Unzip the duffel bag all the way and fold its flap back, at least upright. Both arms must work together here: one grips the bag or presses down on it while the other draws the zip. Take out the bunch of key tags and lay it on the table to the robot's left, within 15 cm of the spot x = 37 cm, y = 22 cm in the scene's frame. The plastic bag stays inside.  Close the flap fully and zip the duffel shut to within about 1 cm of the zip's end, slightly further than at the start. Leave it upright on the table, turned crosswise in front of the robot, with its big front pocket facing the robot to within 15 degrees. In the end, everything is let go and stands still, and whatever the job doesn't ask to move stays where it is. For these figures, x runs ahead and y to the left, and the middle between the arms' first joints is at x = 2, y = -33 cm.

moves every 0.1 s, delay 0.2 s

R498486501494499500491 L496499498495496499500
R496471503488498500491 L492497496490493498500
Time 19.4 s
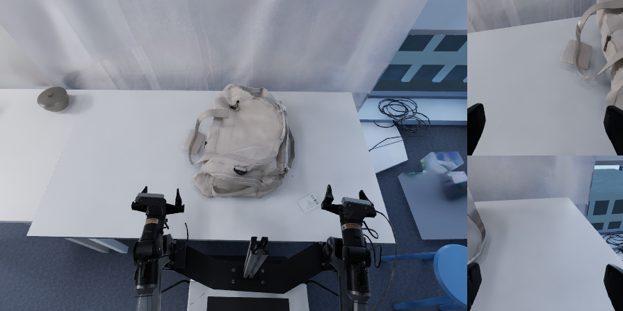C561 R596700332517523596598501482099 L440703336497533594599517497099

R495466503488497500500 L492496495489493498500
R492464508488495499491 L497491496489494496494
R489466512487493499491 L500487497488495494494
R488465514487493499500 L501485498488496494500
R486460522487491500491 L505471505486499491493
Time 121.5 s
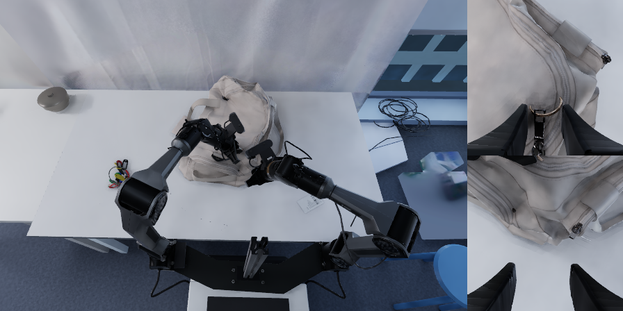C561 R525692345480588542586495551043 L507695370553582521539498408027

R496489531498498506495
R495486535498498507490
R494486537497498508490
R494487533498498507495
R495490534498498506489
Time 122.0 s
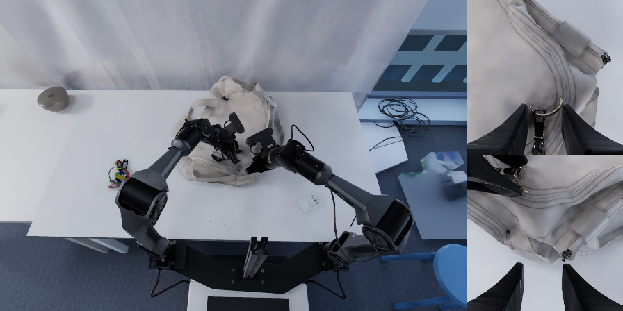C561 R525689355474588539586502551028 L507695370553582521538498408027

R495493537498498505490
R497495530499499504495
R497500531499499502492
R496503534499499501492
R497502529
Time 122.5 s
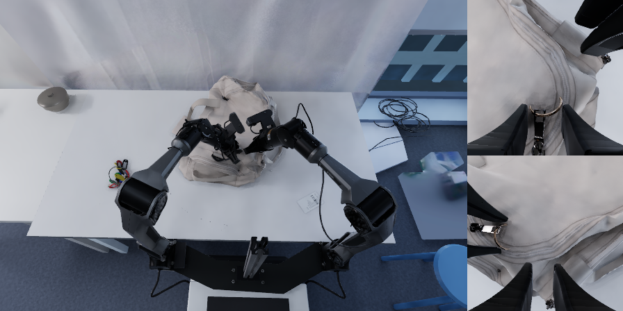C561 R523687370468587537585509552013 L507695370553582521538498408027

R498507525499499501494
R497512524500499501495
R497516519
R497518514
R498511508
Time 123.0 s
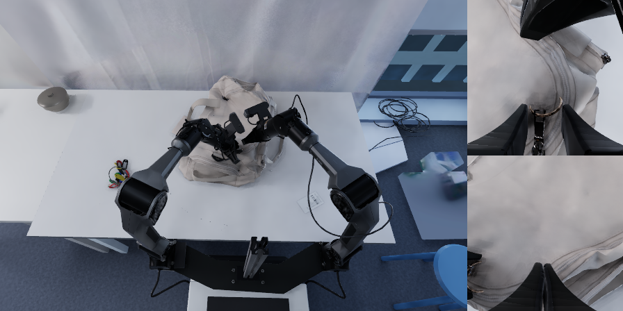C561 R521692381468588536585510552000 L507695370553582521538498408027

R500510504
R501511502
R501512502
R501512502
R501509502
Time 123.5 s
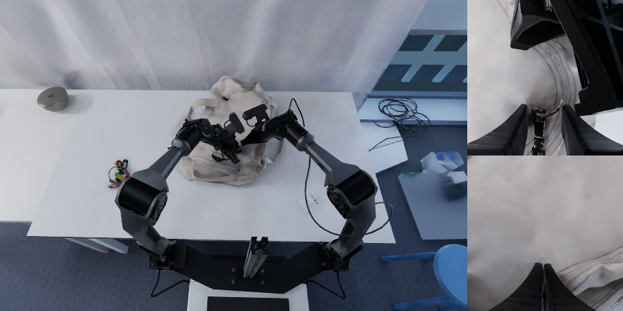C561 R521698383467587537584510553000 L507695370553582521538498408027

R501505502
R501502502
R501502501 L500499501
R501502501 L498498501
R502502500 L498497501
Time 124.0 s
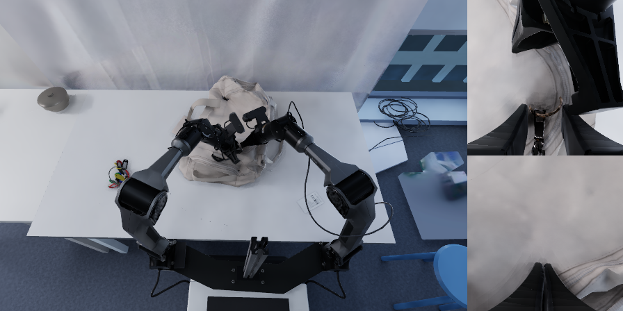C561 R520700383467587537584510553000 L507695370553582521538498408027

R501501500 L497497501
L496496502
L495496503
L495496503
L495495503
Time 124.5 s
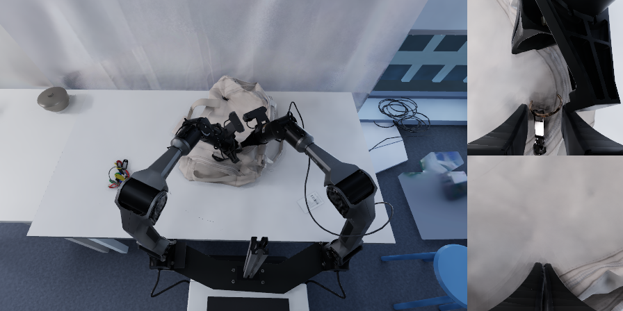C561 R520700383466586537584511553000 L507694370554582520538498408027

L496496503
L496497503
L497498503
L497498503
L497498503
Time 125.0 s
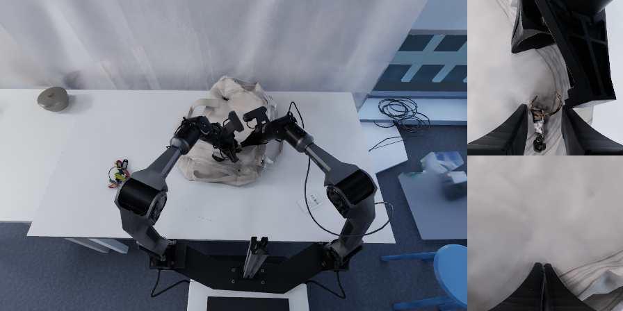C561 R520700383466586537584511553000 L507693370554582519537497407027

L497498504
L498499503
L498499502
L499499502
L499499502
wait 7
R501504502497506502500
R501508504495511505500
R502512506494515507500
R502515507493516507500
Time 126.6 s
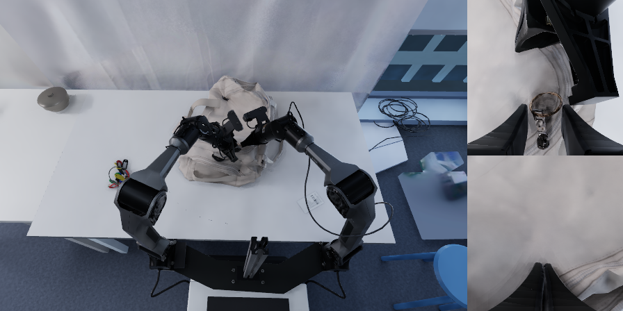C561 R521700383466586537585512551000 L506693370553582520538498408027

R502514505494511505500 L502501497501501500490
R502513502496506502500 L504501493
R502512500497502500500 L506502490501502499490
R501512499497501499500 L507504487
R501512499497501499500 L509505486499504499490
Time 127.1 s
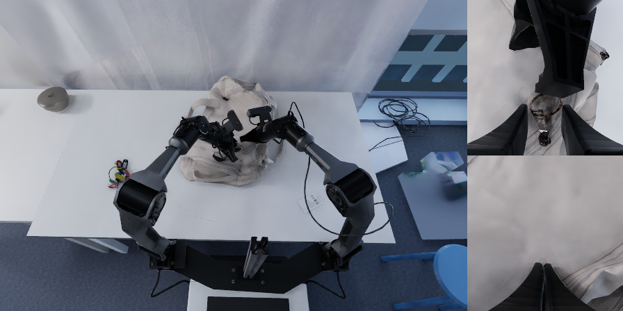C561 R521701386465585538590521537000 L506692370554582521538499407027

R501512499497501499500 L511505486499504499490
R502511499497501499500 L513505487498505499490
R502510498497501498500 L514505489499505498490
R502509497 L512505490498504498490
R501507497 L508506488497504499490
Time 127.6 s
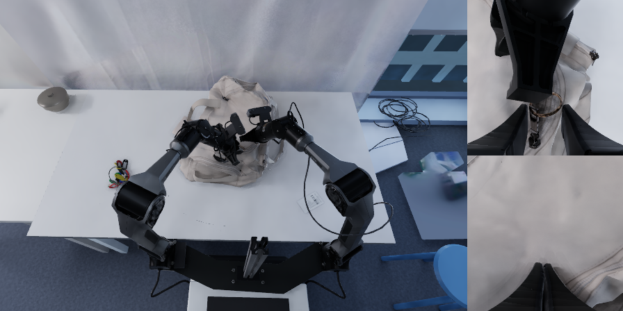C561 R520702386464585539591521536000 L509692368555581521534501406027

R501506497 L505506487497503499490
R500506497 L504506487497502499490
R501506497 L502506485497502499490
R501506497 L500507483496503499490
R500506497 L499507481496503500490
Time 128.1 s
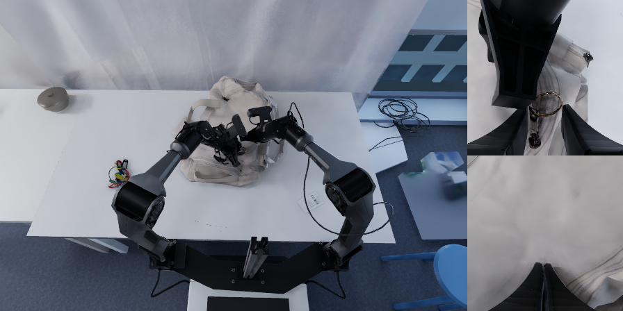C561 R520702386464585539591522535000 L510692367557580521532503405027

R501506497 L500507482495503500490
R501506497 L500507483494502500490
R501506497 L500507483494502500490
R501506497 L500507483493502501490
R501506497 L500507483493503501490
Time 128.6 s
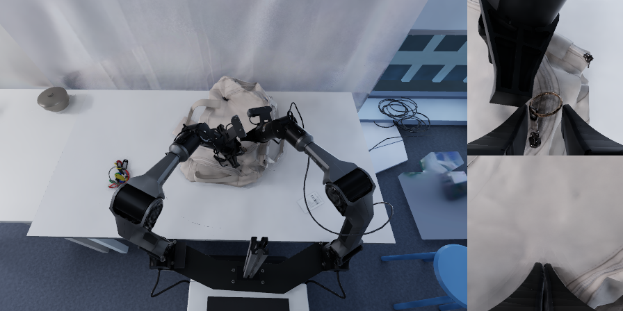C561 R520702386464585539591522535000 L510692366558578523531505405027

R501506498 L500507483493503501490
R501506498 L500507484493502501490
R501506498 L500507485494502501490
R501506498 L501506487494502501490
R501505498 L501506492496502500490
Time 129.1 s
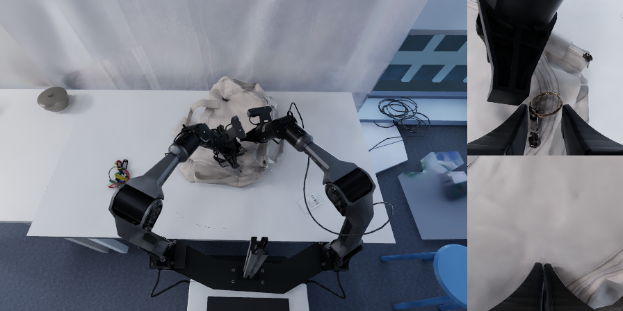C561 R520702386464585539591522535000 L509692365558579522531504405027

R501503498 L502505497
R500503498 L501505499
R500502499 L500505500
R500502499 L500505500
R500502499 L500504500
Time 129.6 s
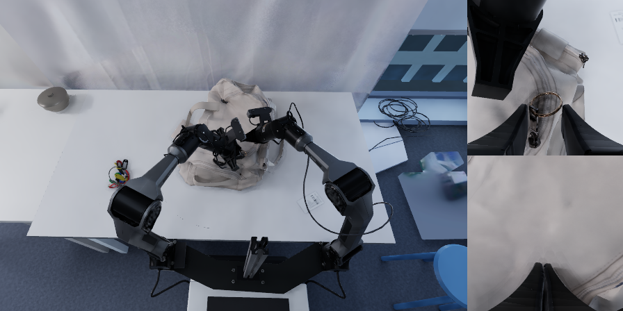C561 R521703386465586538591522535000 L510692363559579519529501404027

R500502499 L500504500
R500502499 L500504500
R500502499 L500504500
R500502499 L500504500
R500502499 L500504500
R500502499 L500503500
R500502499 L499503500
R500502499 L499503500
R500502499 L500503500
R500502499 L500503501
R500502499 L499502500
L499502501
R500502499 L499502501
R500502499 L499502500
R500502499
R500502499
L499502501
R500506498 L499502501
R501511498
R505510493 L503502495
R509509487 L507502490
R512508482 L510502485
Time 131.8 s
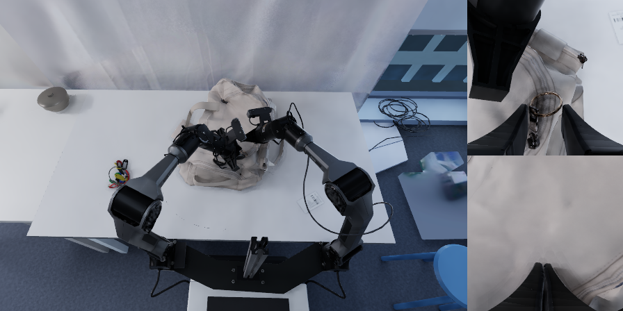C561 R521703386465585538591522535000 L510692362559579518529500404027

R515508477498498498500 L510501483
R516508475497498498500 L510501482
R517508475497498498500 L509502481
R517508475497499498500 L508502482
R516507477496499498500 L507502484
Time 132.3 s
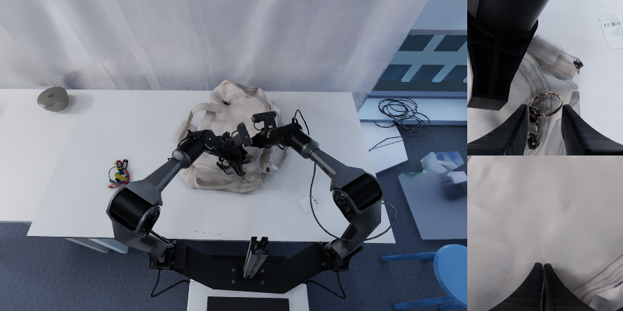C561 R524703381464584541591522535000 L515692357560578518528501404027

R513507481496499498500 L505501488
R509506486496499498500 L501502491504504503490
R506506489497499498500 L499503492508509504490
R505505491497499498500 L497503492511514505490
R505505491497499498500 L496503492513517505490
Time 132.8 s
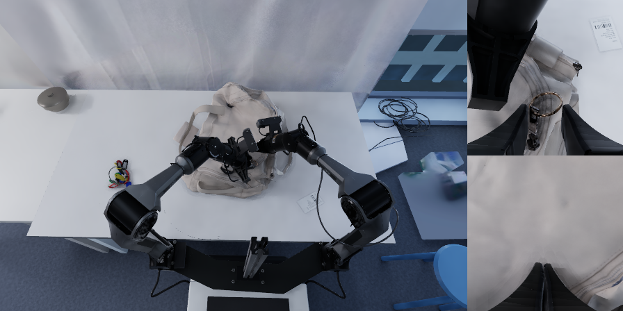C561 R528703377464584541591522535000 L519692352559578519526503403027

R505505491497499498500 L495502493513518506490
R505505491497499498500 L495502493514518506490
R505505491497499498500 L495502493513518506490
R505505491497499498500 L494502494514519505490
R505505491497499498500 L493502494514519505490
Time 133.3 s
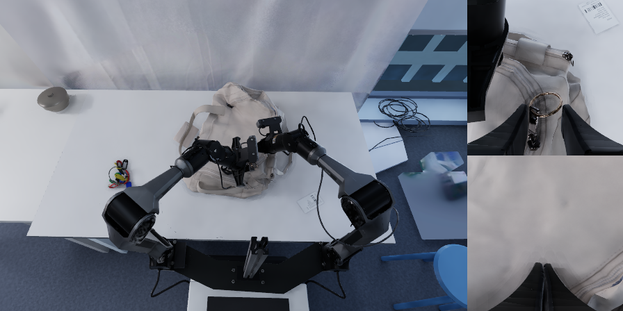C561 R528703377464584541591522535000 L518693351559579519502522402027

R505505491497499498500 L493501494514518505490
R505505491497499499500 L493501495513517505490
R505505491497499498500 L493500495513517505490
R505505492497499498500 L494499496509512503490
R504505492497499498500 L495498497505506502490
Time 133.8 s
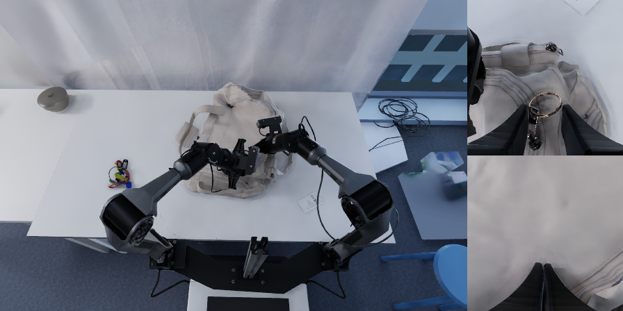C561 R528703376464584541591522535000 L517694349558579519475540412027

R504505492497499498500 L496498498
R505505492497499498500 L496497498
R504505492497499498500 L496497498
R505505492497499498500 L496497498
R505505492497499498500 L496497498
R505505492497499498500 L496497498
R504505492497499498500 L496497499
R505505492497499498500 L496497499
R505505492497499498500 L497497498
R505505492497499498500 L497498499
R505505493497499498500 L497498499
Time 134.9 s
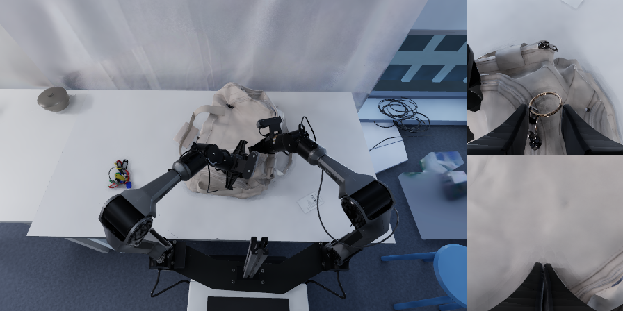C561 R528703376464584541591522535000 L517695348558579519466544417027

R505505493497499498500 L497498499
R505505493497499498500 L497498499
R505506492497499498500 L497498498
R505506492497499498500 L497498499
R505505493497499498500 L497498499
R505505493497499498500 L497498499
R505505493497499498500 L497498499
R505505493497499498500 L498498499
R505506493497499498500 L498498499500499500520
R505506492497499498500 L497498499499499500520
R505506493497499498500 L499496501501499499512
R505505493497499498500 L505484513506498496500
R505505493497499498500 L506482517508497495500
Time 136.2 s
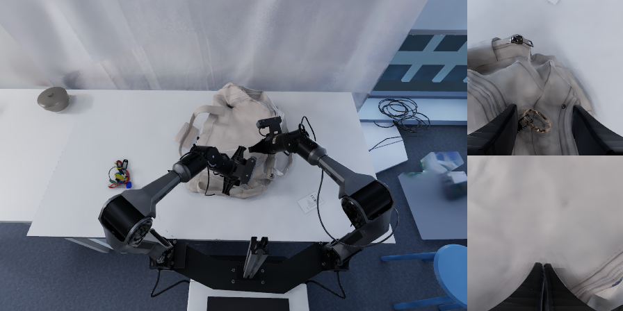C561 R528703376464584541591522535000 L514699343554583511463536414044

R505505493497499498500 L506484515507498495500
R504502494497499498500 L500478510506498496500
R503499495497499498500 L494473503503499498500
R502497495497499498500 L490471500
R500494496497499498500 L487473497
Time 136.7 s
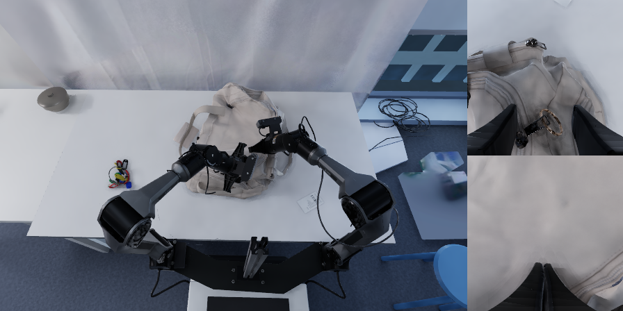C561 R528703376464584541591522535000 L515694346557580517465542416044

R499491497497499498500 L486481501495494499500
R498488498 L486487507492487498500
R499480497499499500514 L486492512489483497500
R500472496501500500506 L487494514488481497500
R503461494 L487496514487481496500
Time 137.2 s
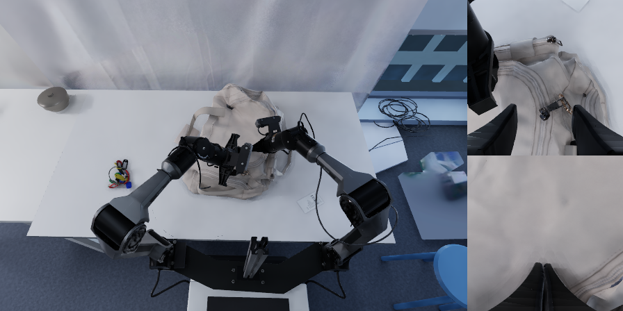C561 R528703375466587537591521535002 L510685348557580519475540412044

R505451492503500502500 L487498515487480496500
R503447486506499502511 L487499515486480497500
R500445483509499501511 L488500515486480497500
R494451477513498499514 L487502516486481497495
R489458469514497497509 L487504517486481497495
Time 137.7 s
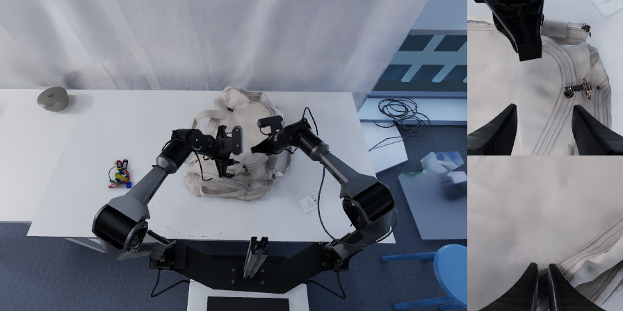C561 R531698369471591529592518534011 L505681355556579524503527404044

R487464465514496497513 L487508519486481497493
R489469462513496496509 L487512520486480496495
R491472476511497500500 L491511513490487498500
R489473478511497500509 L491516514490487498493
R487473475511497500509 L490519519490485497494
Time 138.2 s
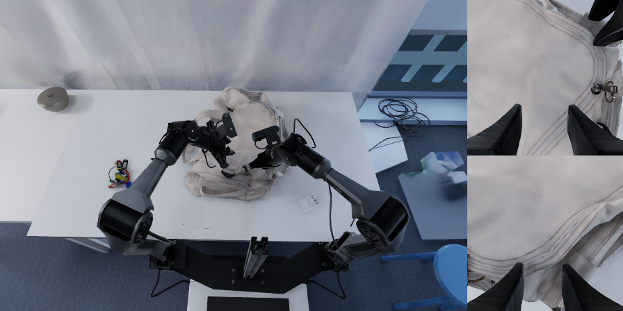C561 R530693354482592534592503540030 L500682362553581526531511405036

R481476476510497501505 L488524524488481496491
R477478482509498504500 L488526527488480495493
R472482490507499507500 L488528527487479495490
R468486495506499508500 L488529526487479495493
R465487498505499508500 L487528526487479495491
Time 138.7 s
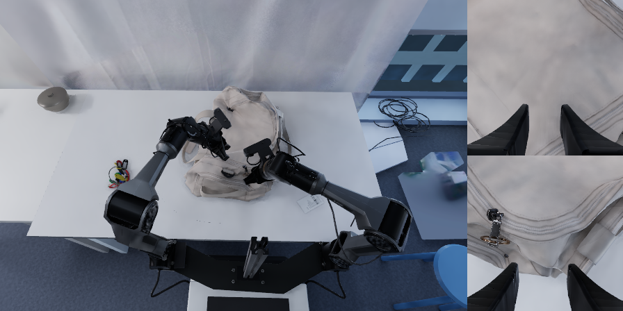C561 R526693344490592539590491543038 L496689371550582527551497414023

R462485499506499509500 L487527526488479495493
R469480501506498510500 L487526527488479495493
R477476502506498511500 L488525527489479495495
R482473504506498511500 L489526526489480495491
R483472504506498511500 L489527524489481495494
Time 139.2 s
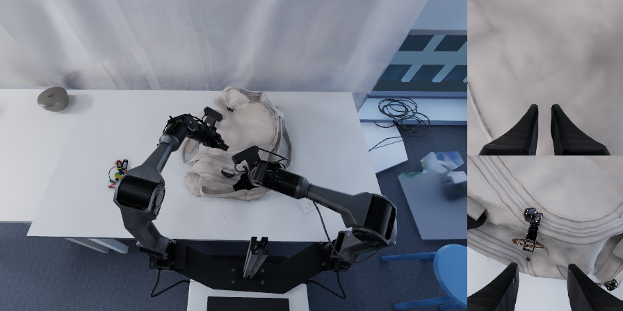C561 R519698342494592539590488542038 L491700380546585527573481435008

R483473504506498511500 L493519516493487497500
R484473504505498511500 L496520509496493498500
R487477503504498510500 L499521505499497499500
R492484501503499507500 L499524504
R496491500502499504500 L498523501
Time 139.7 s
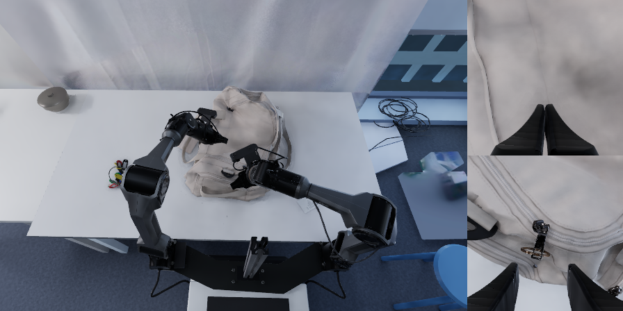C561 R516694343489590542590492542039 L488708387544585527583472452000

R498497499 L499521500
L499518499
L499517499
L499515498
L499515498
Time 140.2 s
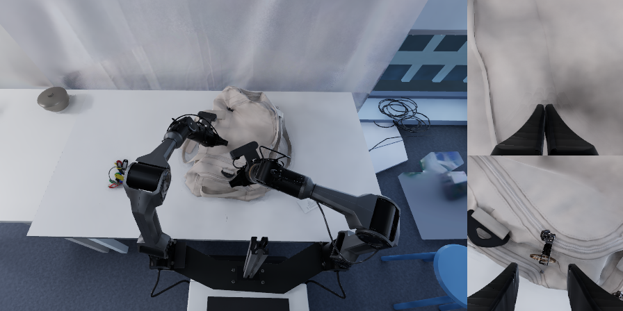C561 R514691343484588544590495543039 L488714388544585528584472453000

L499515498
L499516498
L499515497
L499513497
L499513496497500500500
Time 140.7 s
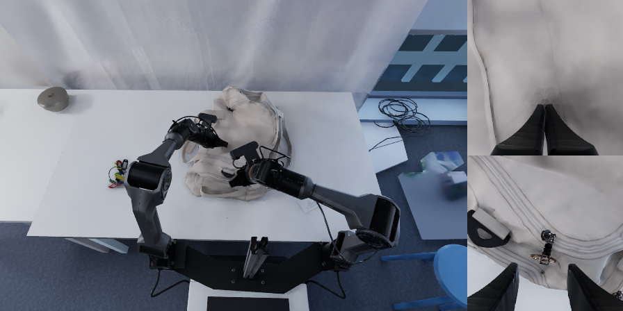C561 R514691343484588544590495543039 L488716389545585529584472453000

L499513495496501500500
L499513495496501501500
L498513495496500501500
L498513495497500501500
L499512495497500501500
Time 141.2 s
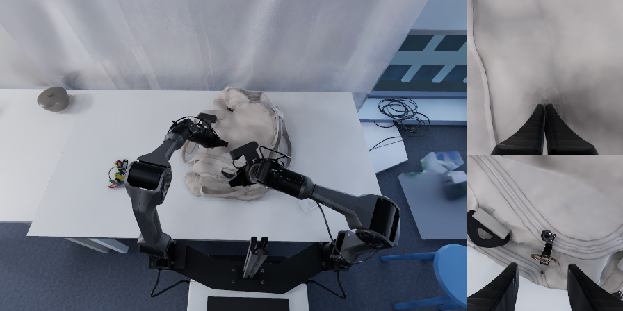C561 R514691343484588544590495543039 L488716389545584530583472452000

L499511496497500501500
L498511496497500501500
L498511496497500501500
L499511496497500501500
L499511496497501501500
L499511496497500501500
L499511496497500501500
L499511496497500501500
L498510496497500501500
L498511496497500501500
R502500501500493500500 L499511496497500501500
R504500502500486501500 L499511496497500501500
R504500502500480501496 L499511496497500501500
R504501503499478502500 L499511496497500501500
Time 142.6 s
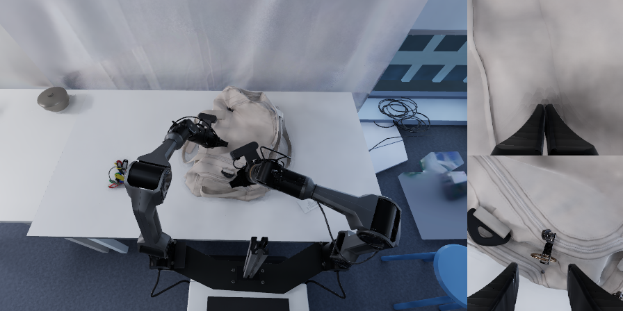C561 R515691343482588544589495546039 L488716389545584530583472452000

R504501502499477502495 L499511496497500501500
R504500502499477503500 L498511496497500501500
R503499502500477503495 L498511496497500501500
R503499502500477503500 L499511496497500501500
R503499502500477503495 L499511496497500501500
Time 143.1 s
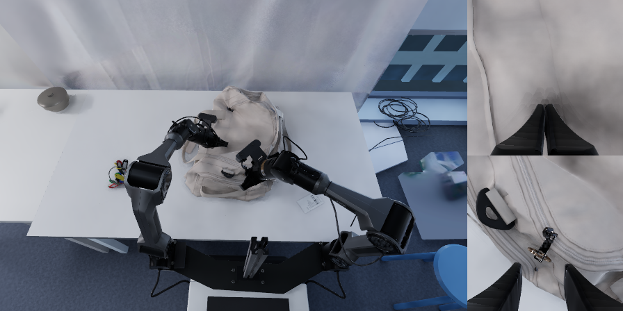C561 R517691344468588535571498571032 L488716389545584530583472452000

R503499502500477503500 L499511495497500501500
R503499502500477504500 L499511495497500501500
R503499501499477503500 L498511496497500501500
R504501500499477503494 L498511496497500501500
R504502500498477502494 L499511496497500501500
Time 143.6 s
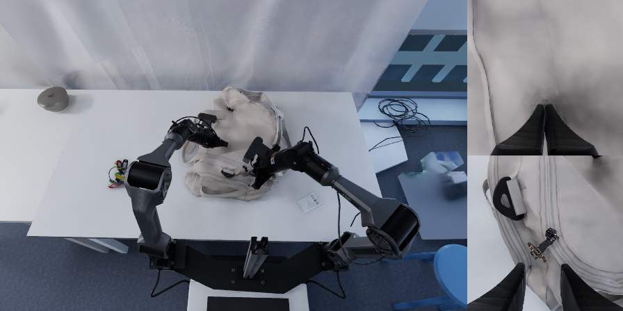C561 R519691345454586523545500589027 L488716389546584530583472452000

R503501501499477503494 L499511496497500501500
R502499501499477503500 L499511495497500501500
R499501501499477504500 L499511496497500501500
R496503501499478504500 L498511496497500501500
R496503501499485503500 L498511496497500501500
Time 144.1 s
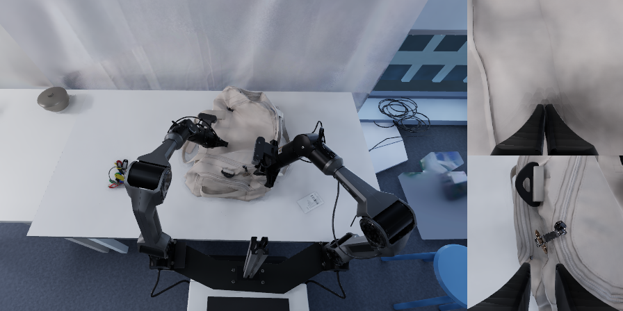C561 R522692345447585506515502599019 L488716389546584530583472452000

R495503501499488503500 L499511495497500501500
R495503501499490503500 L499511495497500501500
R494504502499489503500 L499511496497500501500
R493504501498489503500 L498511496497500501500
R494502501499492503500 L498511496497500501500
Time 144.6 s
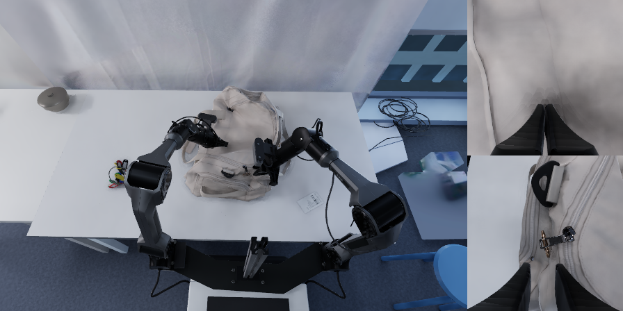C561 R521694346445584496496502600019 L488716389546584530583472453000

R496500501499496502500 L499511495497501501500
R498498501499498502500 L499511495497501501500
R498497501 L499511496497500501500
R498497501 L499510496497500501500
R498497501 L499511495497500501500
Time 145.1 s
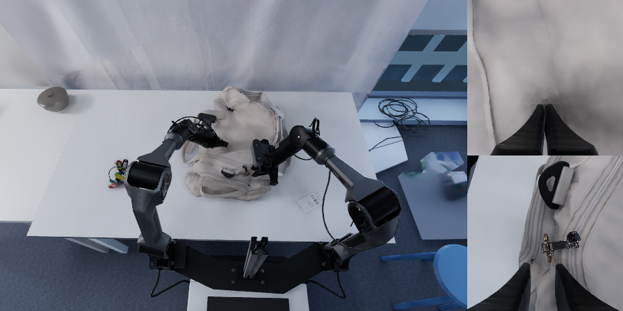C561 R520696346445583492488502599019 L488716389546584530583471452000

R498498501 L498511496497500501500
L499511496497500501500
L499511496497500501500
L499511495497500501500
L498511496497500501500
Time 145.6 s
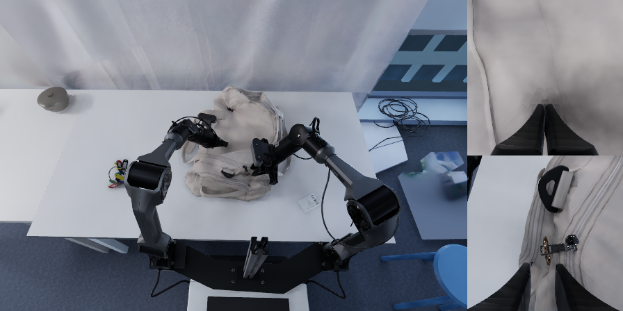C561 R519695346444582491488503599019 L488716389546584530583471452000

L498511496497500501500
L499511495497500501500
L499511495497500501500
R499504501500497506495 L499511496497500501500
R498507501500495511495 L498511496497500501500
R498509501500495511500 L498511496497500501500
R497511500500496509500 L499511496497500501500
R496510499500497507500 L499511495497500501500
R497509499500498505500 L499511495497500501500
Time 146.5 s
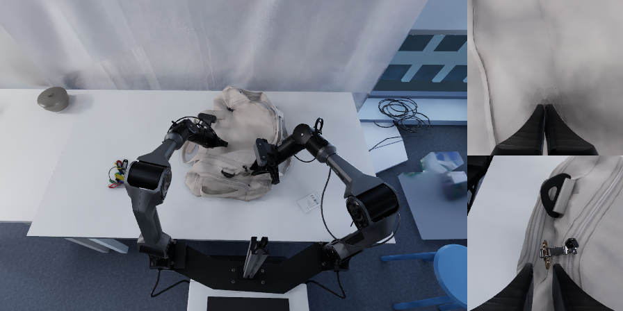C561 R519696346436576487482501598015 L488716389546584530583471452000

R496509499 L499511496497500501500
R496510499 L498511496497500501500
R497508499 L498510496497500501500
R498507498 L499511495497500501500
R499507498 L499511495497500501500
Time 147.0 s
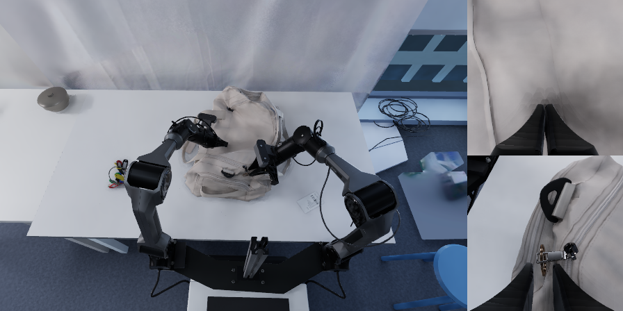C561 R517698347432572486479499598015 L488716389546584530583471452000

R499507498 L499511496497500501500
R500506498 L498511496497500502500
R500506498 L498511496497500502500
R500505499 L498511496497500501500
R500504500 L498510496497500501500
R500503501 L498511496497501502500
